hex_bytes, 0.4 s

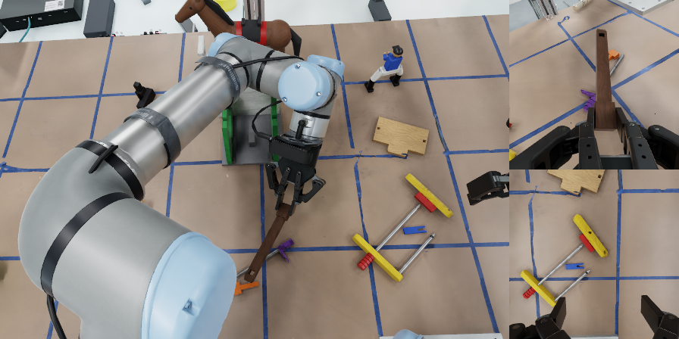R 404 582 189, 0 100 0, 100 0 2, 87. L 32 705 218, -25 65 -72, -88 16 45, 27. Camera 791, -5 91 40, 100 5 0

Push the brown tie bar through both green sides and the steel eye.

8008008008008008000008768EC7C48AB7B0715FEE
